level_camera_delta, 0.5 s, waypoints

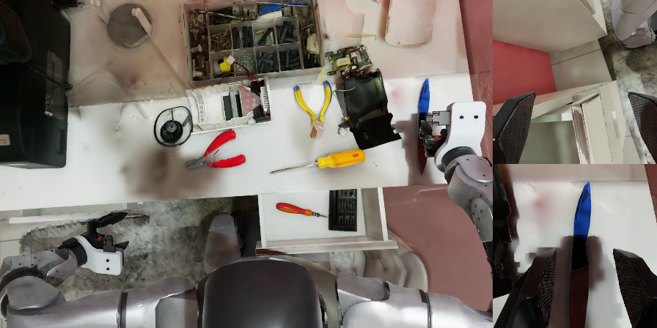R 318 634 142, 8 71 70, 99 -10 -1, 41. L -310 752 -67, 47 82 34, -13 45 -89, 70. Camera 703, -5 99 11, 100 5 0

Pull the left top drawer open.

R500500500500500500499 L451516491500478514501
